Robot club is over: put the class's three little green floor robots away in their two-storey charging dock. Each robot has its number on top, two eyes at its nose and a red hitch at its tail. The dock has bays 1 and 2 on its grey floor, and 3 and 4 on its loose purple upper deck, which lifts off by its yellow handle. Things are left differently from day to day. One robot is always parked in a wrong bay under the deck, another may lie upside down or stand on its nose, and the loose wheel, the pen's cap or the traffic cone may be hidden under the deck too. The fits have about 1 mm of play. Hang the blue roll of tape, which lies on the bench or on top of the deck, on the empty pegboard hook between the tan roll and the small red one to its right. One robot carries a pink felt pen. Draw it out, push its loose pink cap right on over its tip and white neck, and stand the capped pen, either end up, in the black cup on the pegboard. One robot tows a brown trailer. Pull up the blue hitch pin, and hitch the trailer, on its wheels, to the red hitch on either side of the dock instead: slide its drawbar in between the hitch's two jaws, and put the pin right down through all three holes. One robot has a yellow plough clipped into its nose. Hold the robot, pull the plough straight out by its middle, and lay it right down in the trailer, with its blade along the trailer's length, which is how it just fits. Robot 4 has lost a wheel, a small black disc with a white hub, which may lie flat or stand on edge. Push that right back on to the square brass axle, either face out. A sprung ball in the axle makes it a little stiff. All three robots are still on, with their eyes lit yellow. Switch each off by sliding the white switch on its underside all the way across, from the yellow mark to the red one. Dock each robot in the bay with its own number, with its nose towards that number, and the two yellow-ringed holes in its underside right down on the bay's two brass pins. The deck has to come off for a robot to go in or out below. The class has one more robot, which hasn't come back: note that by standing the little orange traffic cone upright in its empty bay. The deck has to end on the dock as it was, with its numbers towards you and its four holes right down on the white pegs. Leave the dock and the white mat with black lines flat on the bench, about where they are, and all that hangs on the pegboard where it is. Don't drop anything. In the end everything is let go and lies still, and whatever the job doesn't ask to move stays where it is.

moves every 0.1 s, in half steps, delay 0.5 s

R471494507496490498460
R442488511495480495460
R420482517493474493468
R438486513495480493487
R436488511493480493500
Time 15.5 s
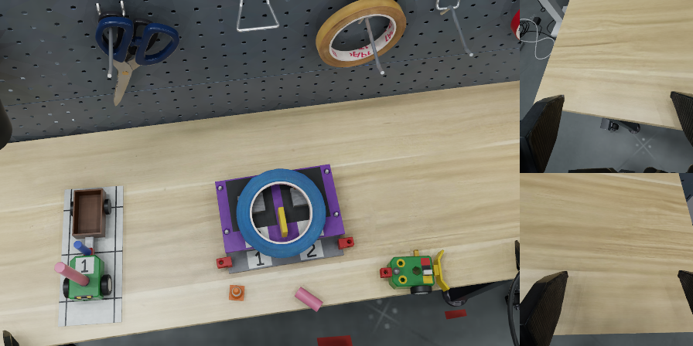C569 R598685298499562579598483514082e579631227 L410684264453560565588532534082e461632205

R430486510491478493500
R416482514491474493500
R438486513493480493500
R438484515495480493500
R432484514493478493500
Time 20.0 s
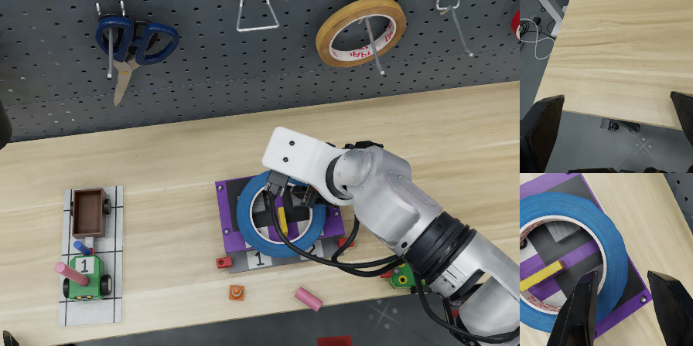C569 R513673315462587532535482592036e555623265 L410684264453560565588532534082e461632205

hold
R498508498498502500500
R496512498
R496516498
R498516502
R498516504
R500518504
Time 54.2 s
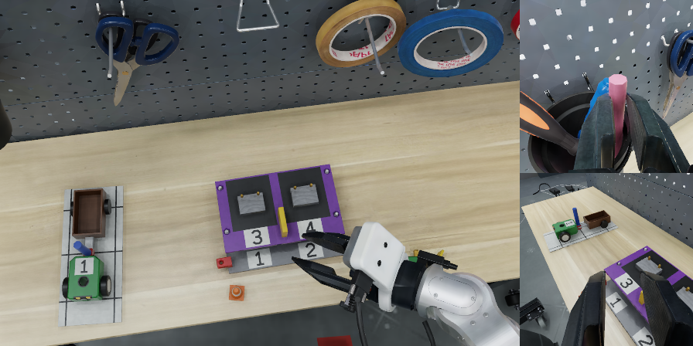C569 R511657288413532537541504591025e573634230 L434615320524525594593521470012e440610233

L504510500
L504508500
L504506500
L502504500
hold
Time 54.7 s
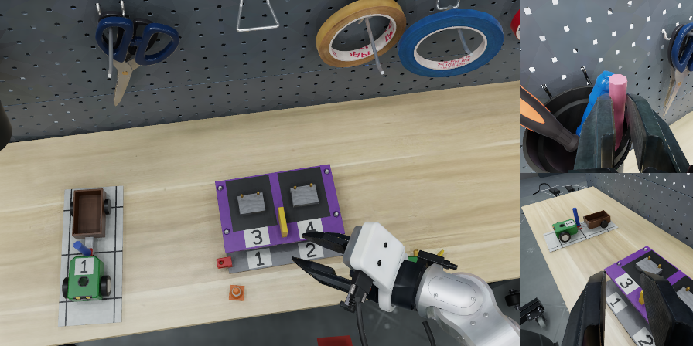C569 R511657288413532537541504591025e573634230 L433617320524525594593522471012e441610233

hold
L502502498500500500516
L502502500500500500516
L502500500500500500513
hold
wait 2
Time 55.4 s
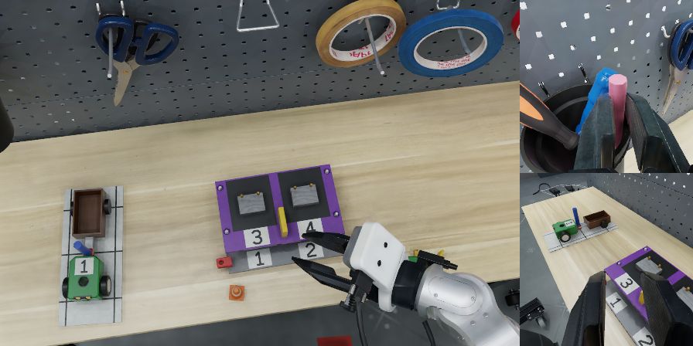C569 R511657288413532537541504591025e573634230 L434618320524526594593521470012e441611233

hold
hold
L494488481
L490480463
L490468448
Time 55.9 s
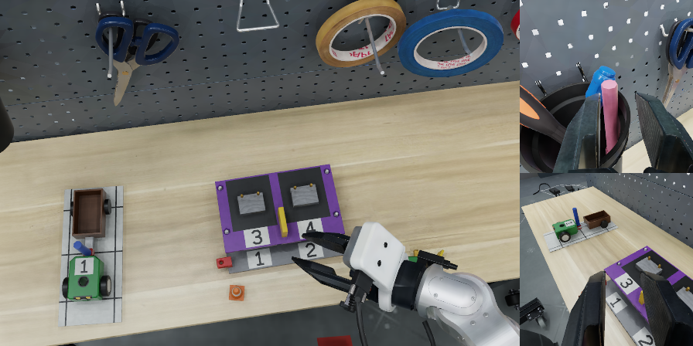C569 R511657288413532537541504591025e573634230 L434618320524526594593521470026e441611233

L492458451
L506480448515494496500
L521506444525486491500
L527508455529486491500
L523510462523486495500
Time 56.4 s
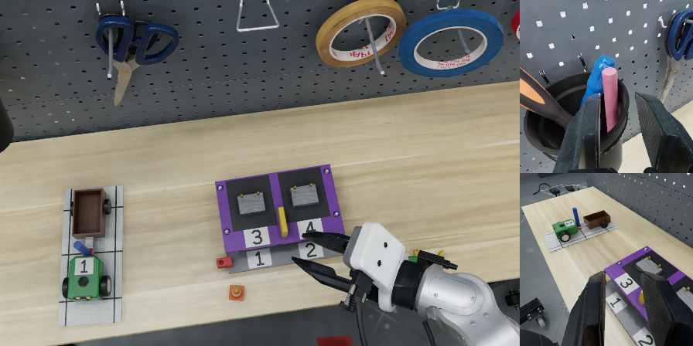C569 R511657288413532537541504591025e573634230 L432618314523528593593522470026e440611227

L516528466513486495500
L517556458505484495500
L511536471502490496500
L515544476496492498500
L513560475491490495500
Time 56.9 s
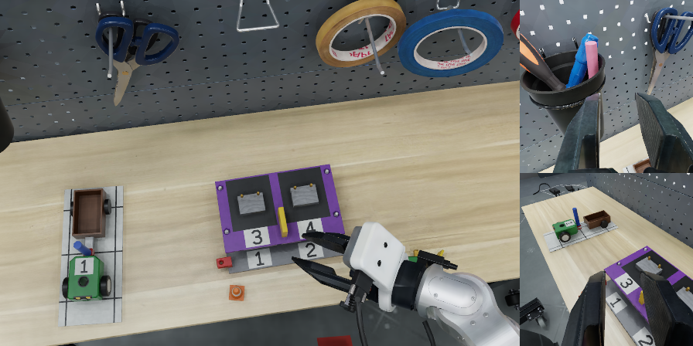C569 R511657288413532537541504591025e573634230 L436620304517517597596519480026e443616214

L516582466487488492500
L513558475491492495500
L513558477489494495500
L513566477485492494500
L514588469479490491500
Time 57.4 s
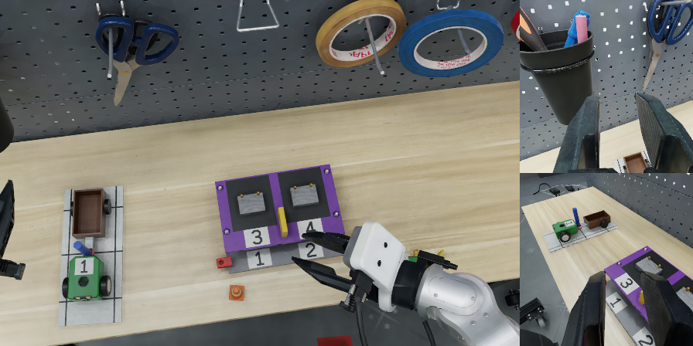C569 R511657288413532537541504591025e573634230 L438631297508517598598515490026e448621207

L511564477484494496500
L509568477482494496500
L511576475478492495500
L512594469475490491500
L511570475481494494500
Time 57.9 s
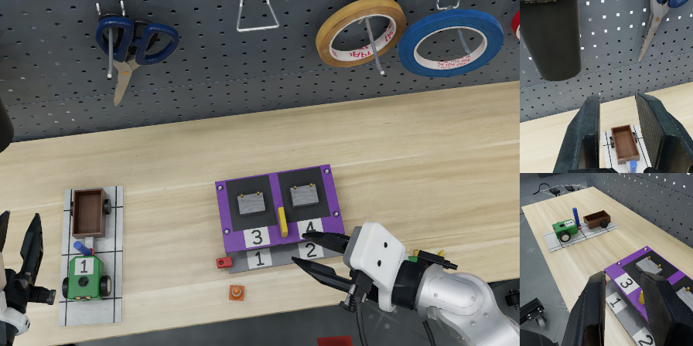C569 R511657288413532537541504591025e573634230 L440644292502525597599509495026e453625203

L511570475479494493500
L513570477479494493500
L513576475479492493500
L513568475481494494500
L510558483484496496500
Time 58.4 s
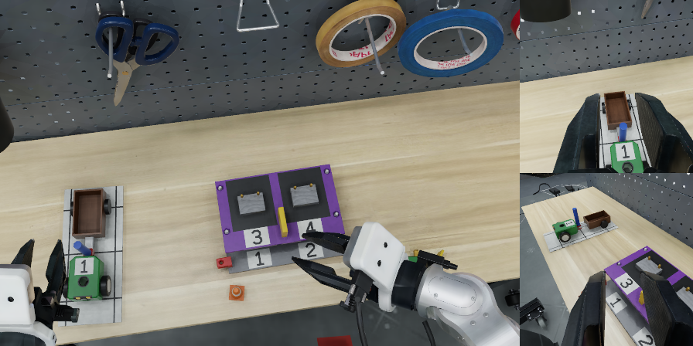C569 R511657288413532537541504591025e573634230 L442658289498537593600505500026e456627202

L509548489488498497500
L507542493492498497500
L509536491
L509532491
L511530491
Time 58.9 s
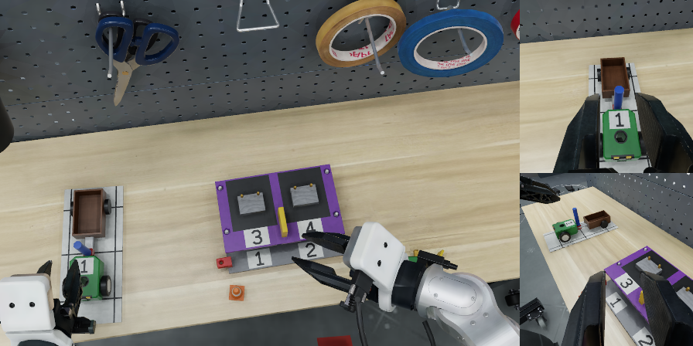C569 R511657288413532537541504591025e573634230 L443669286495547588600502504026e458629203

L511528493494502497500
L511528493494502497500
L511524493494502497500
L511520491
L513514491
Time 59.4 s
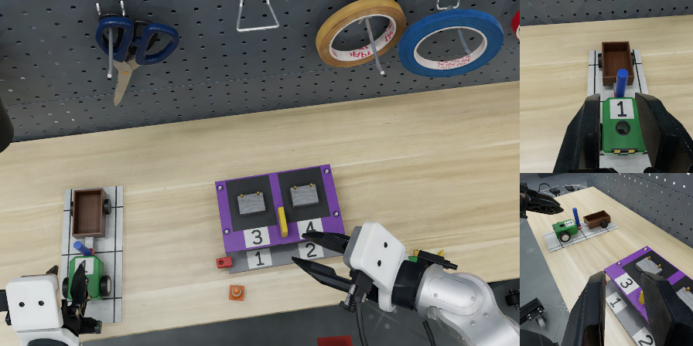C569 R511657288413532537541504591025e573634230 L442675286493549587600502507026e459631206

L513510491
L513510491
L513510491
L511508493
L506504497
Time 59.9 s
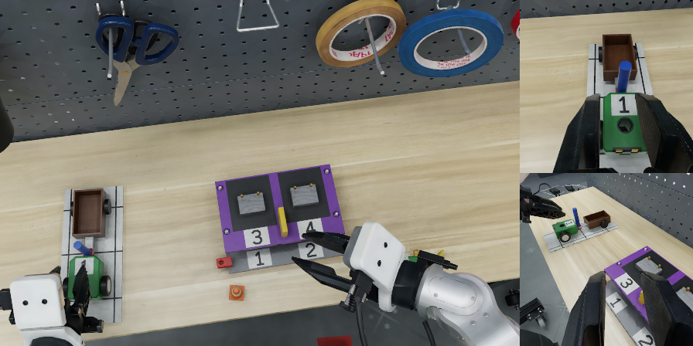C569 R511657288413532537541504591025e573634230 L442677287493550586600502507026e460632207

L504502498
hold
hold
hold
hold
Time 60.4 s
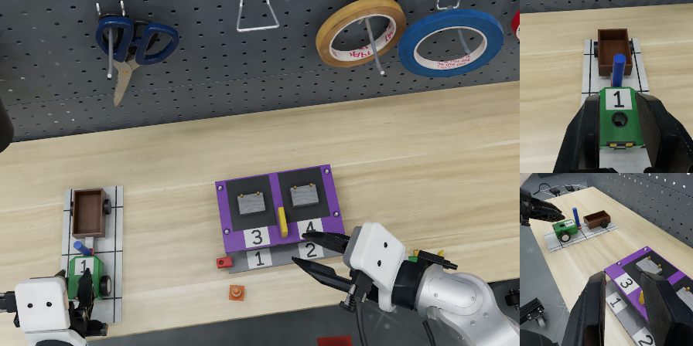C569 R511657288413532537541504591025e573634230 L443678286494551586600501506026e460632207

L500508514
L499512524
L499516526
L498516520
L498514518
L498512516
L499510510
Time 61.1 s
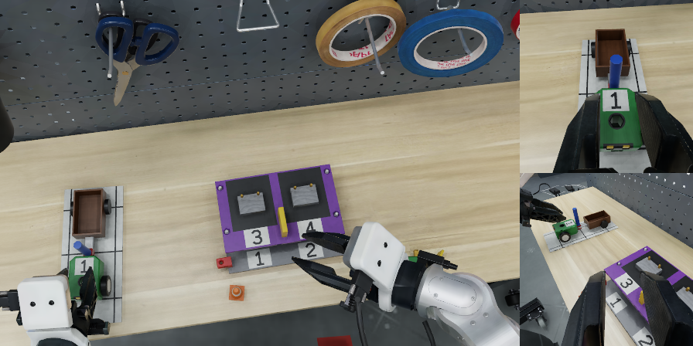C569 R511657288413532537541504591025e573634230 L444678287495551586600501505026e460632208

L499508510
L501508512
L500508516
L501508512
L499504508
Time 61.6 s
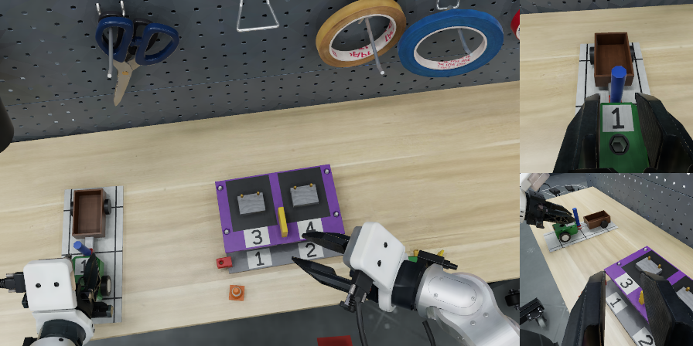C569 R511657288413532537541504591025e573634230 L444681292494551586600501506026e460634213

L500502504
hold
hold
L502498504500502500474
L500498502500502500474
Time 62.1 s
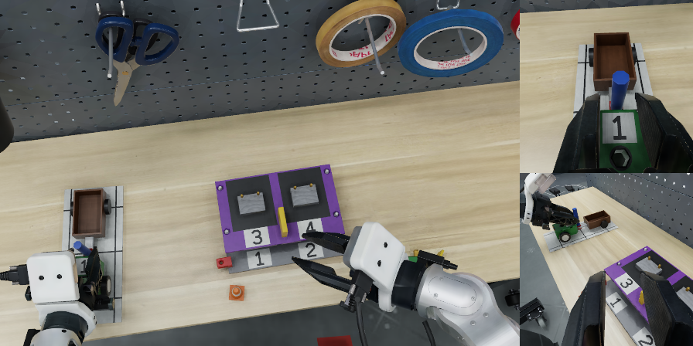C569 R511657288413532537541504591025e573634230 L444683294494551586600501506026e461635216

L500500502500500500487
L498500500500500500492
L498500500500500500492
L498500500500500500492
hold
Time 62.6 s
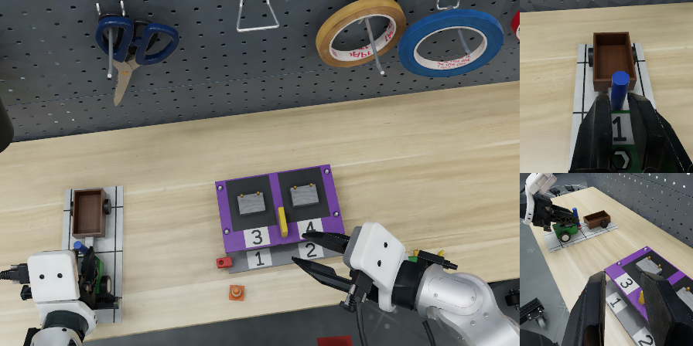C569 R511657288413532537541504591025e573634230 L444683294495551586600501505012e461635217

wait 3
R496494498502492498500 L500482500
R493488495504486496500 L500464500
R491484493506480497500 L500448502
R489482493506478497500 L500442504
R489484493506478497500 L500442504
R489482495506478497500 L500442504
R489484493504480496500 L520452498504512502492
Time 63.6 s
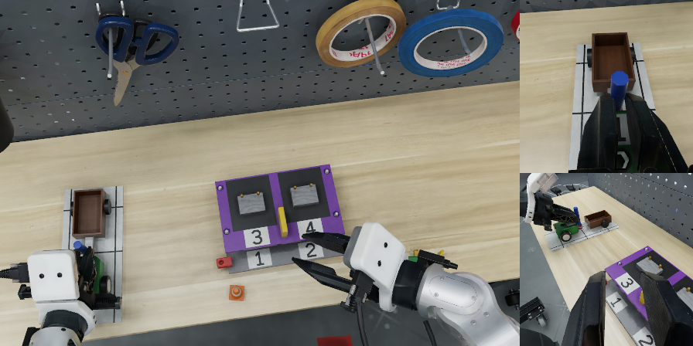C569 R511656288412532535538503593025e574634231 L444681294496552585600502504009e460634216

R491484495504480496500 L539462492504528504492
R491486493504480496500 L554472490504538504492
R491484495506478497500 L563474491504544504492
R491484495504478496500 L564474489503544506492
R492484497504480496500 L562474489505544507492
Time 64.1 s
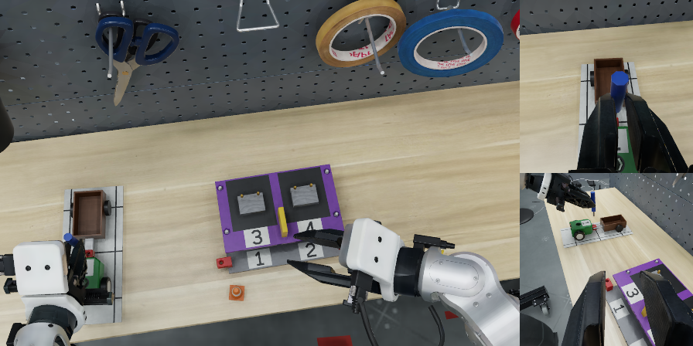C569 R509653286408533523524497597025e575633236 L444671294496552585600502503009e457631211

R493484495504480496500 L562476487505544507492
R492486497504480496500 L562476487505542507492
R492484497506480497500 L560476485503542506492
R492484497506480497500 L562476487503542506492
R492484497506480497500 L560478485503544506492
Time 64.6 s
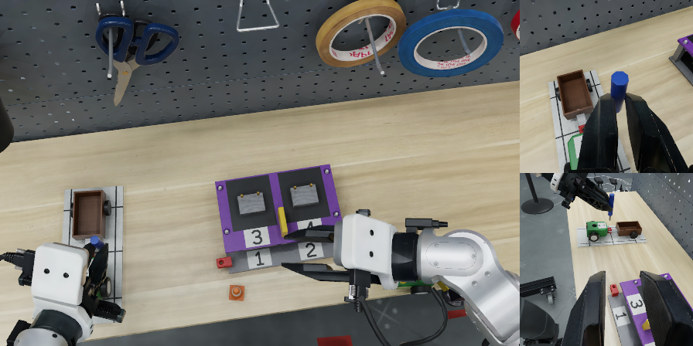C569 R506649285407535508506492600025e576631242 L457665291521551583596506472009e453627208

R492484499506480497500 L560478485503544506492
R494482499506480497500 L560476487503544506492
R494482499504480496500 L560476487503542506492
R492484499504480496500 L560476485503542506492
R490484499506482497500 L560478483503542506492
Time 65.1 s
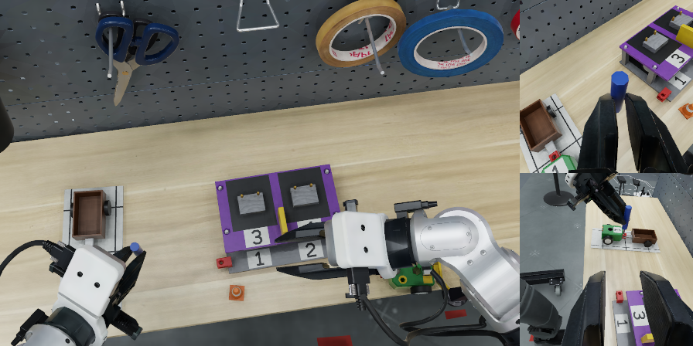C569 R504646283407537495489488599025e575629247 L470661288544551574582511443009e449624208

R484490498504486498500 L554480484503540506492
R480496498504490498500 L548482485504534504492
R478500499502492498500 L538486488502528504492
R487500505 L523490493502518502492
R489500505 L519492496502514502492
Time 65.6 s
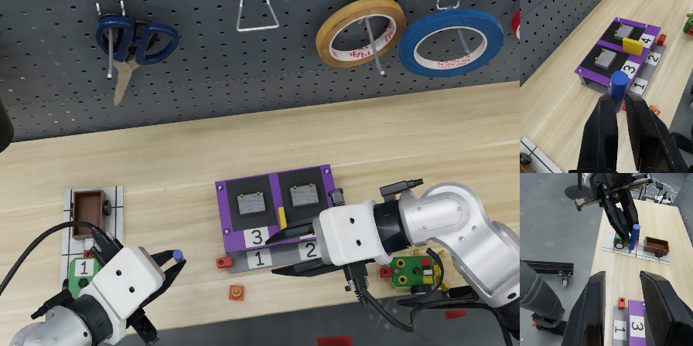C569 R503643282410540483475485596025e574627253 L482657285562552559561515422009e446621212

R491500505 L517494496502512502492
R487500505 L517490496502512502492
R489500507 L515492496502512502492
R489500509 L516492498502512502492
R491500509 L516492498502512502492
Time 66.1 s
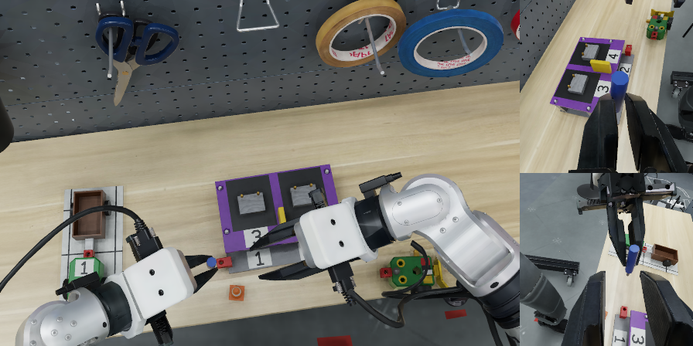C569 R499643280412542476467484593025e571627255 L490654282572554544542517411009e445620217

R491498509 L512494497502510502492
R493498509 L506496499
R495496509 L502496500
R497496510 L500496502
R499494508 L500494504
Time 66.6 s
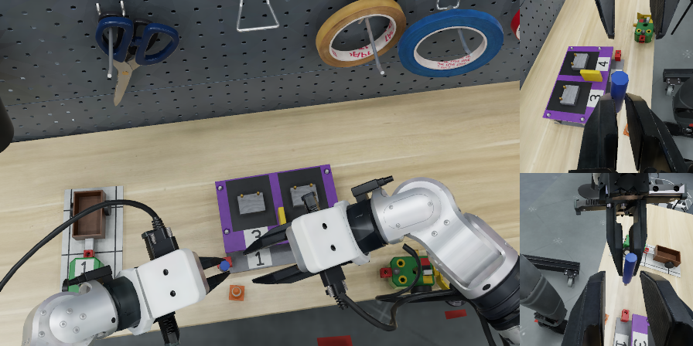C569 R497644279412542476467484593025e570627256 L494652281575554537532519407009e445620219

R499494510 L500496504
R499496508 L500496504
R499498506
hold
hold
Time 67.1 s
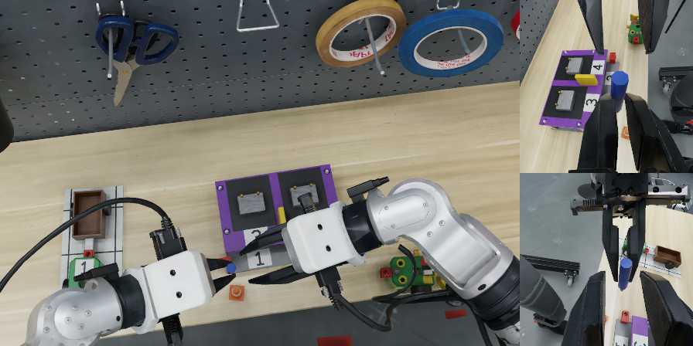C569 R497644279412542476467484593025e569627256 L495652280576555535530519406009e444620220

hold
hold
R492502499502500502500
R486504500
R484506498
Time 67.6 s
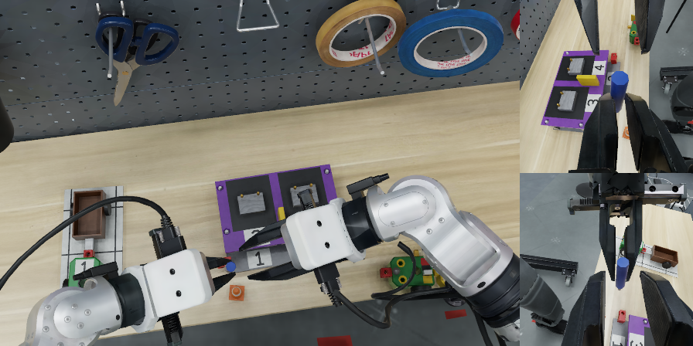C569 R497644280412542477468483593025e569627256 L495652280576555536530520407009e444620220

R484508496
R485508494
R485508494
R489510495
R493508495
R496504496
R498502496
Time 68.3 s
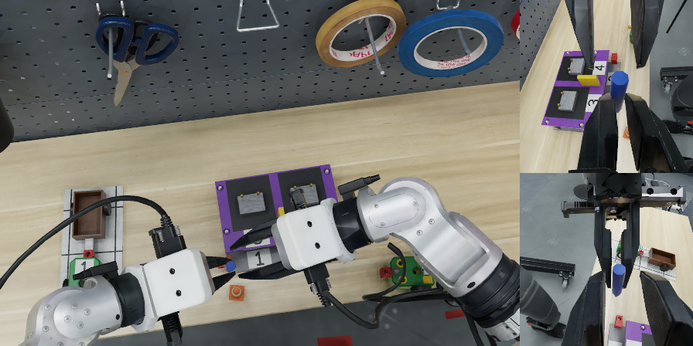C569 R494644280411541478469482593025e567628256 L495652281576555536530520407009e444620220

R498500496
R498500496502498502475
R498500496502498502475
R498500496502498500487
R500500498500500500492
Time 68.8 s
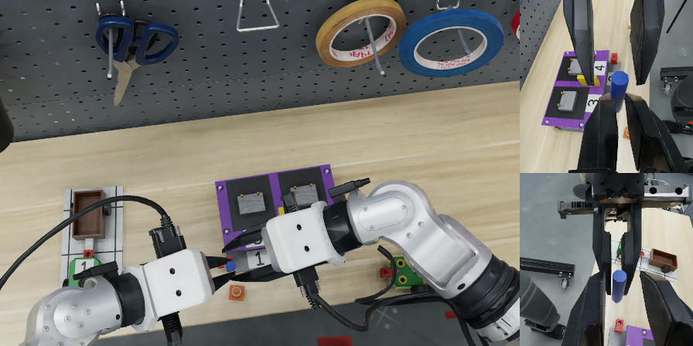C569 R492645280412541478469482593025e566628256 L495652281576555536530520407009e444620220

R500500498500500500492
R500500498500500500492
hold
hold
hold
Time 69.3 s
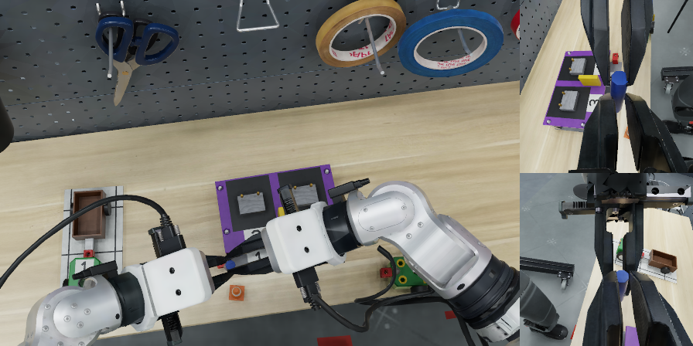C569 R492645280411541478468481593009e566628256 L495652281576555536530520407009e444620220

hold
L500500498500500500515
L500500498500500500515
L500500500500500500511
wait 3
R506504503 L483490492
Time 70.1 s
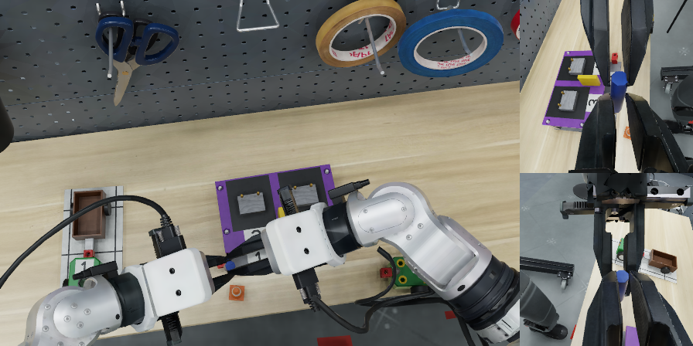C569 R492645280411541478468481593009e566628256 L495652280576555536530520407021e444620219

R511508505 L466478484
R515512510 L454464479
R518512514 L456454481
R515514510496510500492 L456478501498486498534
R511518507494520499492 L456502519492470497534
R507520505494526499492 L452522529488458499522
R505518507496526500492 L448530528486454500500
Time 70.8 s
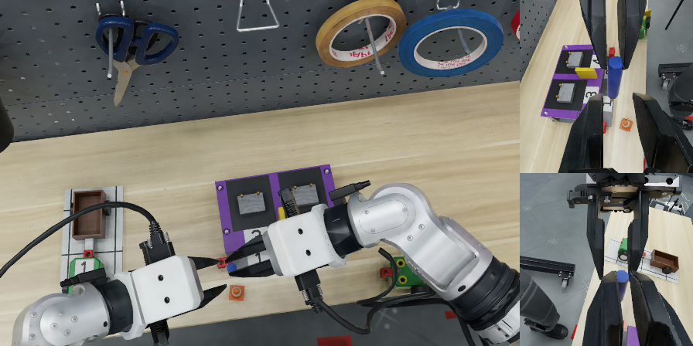C569 R493646280412541477468481593009e566629255 L490650278575556535530519406022e443618217

R507520507496526498492 L448532528486454502500
R505520507496526498492 L448532528484454502500
R505518507496526498492 L446534528484454500500
R505518507496526500492 L446534528484454500500
R505520505496526500492 L445534526484454500500
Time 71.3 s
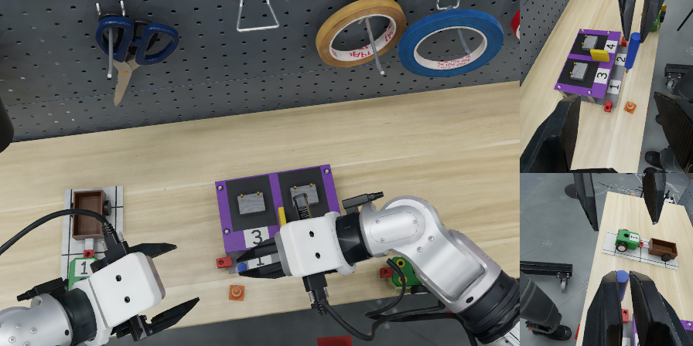C569 R495650280410540485477485596009e568630252 L482650279569558544544515412056e442615213

R504520504494526499492 L445534524484456502500
R504520502494526497492 L447536524484456502500
R506520503494526497492 L447536524484454502500
R506520503496526498492 L447538520482454502500
R506520503496526498492 L448540518482456502500
